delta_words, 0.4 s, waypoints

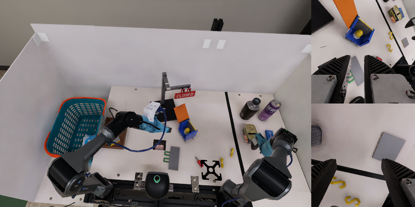R 517 875 289, 8 100 4, 22 2 -98, 80. L 58 758 384, 67 72 21, 69 -49 -53, 22. Camera 952, 1 82 57, 100 -1 0

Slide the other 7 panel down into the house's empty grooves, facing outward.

R right 26 down 27 near 71 tipnear 2 cw 21 tipleft 5 open 1 L right 0 tipaway 0 close 1
